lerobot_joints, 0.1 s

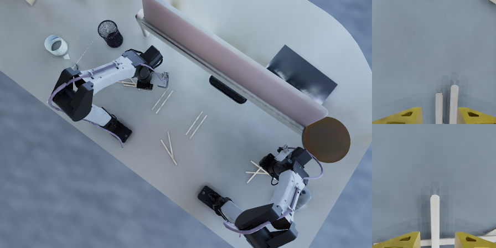R joints -15 97 57 -50 0 -8, 270 -382 35, 1 0 -100, -13 -99 -1, 21. L joints -7 92 54 -50 0 54, 266 278 44, 3 -1 -100, -87 -49 -2, 22. Camera 124 -43 964, 9 7 -99, 58 -81 -1
{"right_j1.pos": -15.3, "right_j2.pos": 96.5, "right_j3.pos": 56.6, "right_j4.pos": -49.7, "right_j5.pos": 0.0, "right_j6.pos": -7.5, "right_grip.pos": 22, "left_j1.pos": -7.0, "left_j2.pos": 92.3, "left_j3.pos": 54.2, "left_j4.pos": -50.3, "left_j5.pos": 0.5, "left_j6.pos": 53.8, "left_grip.pos": 23}

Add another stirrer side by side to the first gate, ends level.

{"right_j1.pos": -15.3, "right_j2.pos": 97.3, "right_j3.pos": 53.5, "right_j4.pos": -47.2, "right_j5.pos": 0.2, "right_j6.pos": -7.5, "right_grip.pos": 23, "left_j1.pos": -8.2, "left_j2.pos": 95.0, "left_j3.pos": 51.3, "left_j4.pos": -47.4, "left_j5.pos": 0.4, "left_j6.pos": 52.1, "left_grip.pos": 24}
